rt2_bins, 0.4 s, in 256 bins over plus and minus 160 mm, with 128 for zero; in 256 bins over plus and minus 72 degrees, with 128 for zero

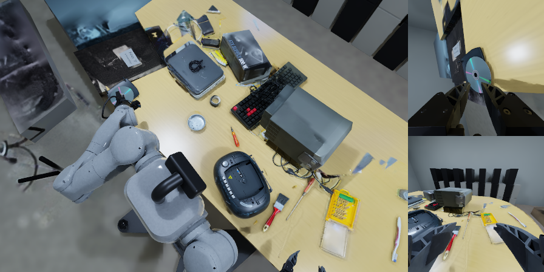R 250 -410 253, 89 36 -29, 38 -93 1, 79. L 65 602 64, 19 73 -65, -18 -63 -76, 22. Camera -5 -173 1262, 22 30 -93, 81 -59 0

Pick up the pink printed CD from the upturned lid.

0 128 128 128 128 128 128 0 130 121 114 129 127 129 181
